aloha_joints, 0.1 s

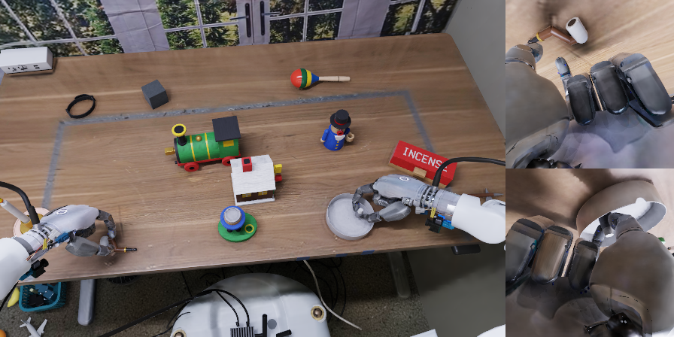R joints -78 -63 -6 -80 -13 48 9, 364 -310 22, -13 56 -82, -99 -13 7, 7, tips -38 -162 221, -40 -181 225, -17 -148 123, 4 -150 118, 19 -160 112. L joints 97 67 -16 -114 17 -9 -19, 386 278 51, -15 -23 -96, 99 1 -16, 21, tips -66 145 222, -66 174 222, -34 144 125, -13 145 122, 3 153 113. Camera 44 12 879, 50 -9 -86, -17 -98 0
[1.698, 1.164, -0.280, -1.995, 0.299, -0.163, -0.335, 0.22, -0.066, 0.145, 0.222, -0.066, 0.174, 0.222, -0.034, 0.144, 0.125, -0.013, 0.145, 0.122, 0.003, 0.153, 0.113, -1.355, -1.096, -0.110, -1.393, -0.228, 0.833, 0.152, 0.08, -0.038, -0.162, 0.221, -0.040, -0.181, 0.225, -0.017, -0.148, 0.123, 0.004, -0.150, 0.118, 0.019, -0.160, 0.112]

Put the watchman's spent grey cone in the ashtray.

[1.698, 1.164, -0.280, -1.995, 0.299, -0.163, -0.335, 0.27, -0.066, 0.145, 0.222, -0.066, 0.174, 0.222, -0.034, 0.144, 0.125, -0.013, 0.145, 0.122, 0.003, 0.153, 0.113, -1.353, -1.094, -0.113, -1.393, -0.230, 0.835, 0.151, 0.00, -0.038, -0.162, 0.221, -0.040, -0.180, 0.225, -0.017, -0.148, 0.123, 0.004, -0.150, 0.118, 0.019, -0.160, 0.112]
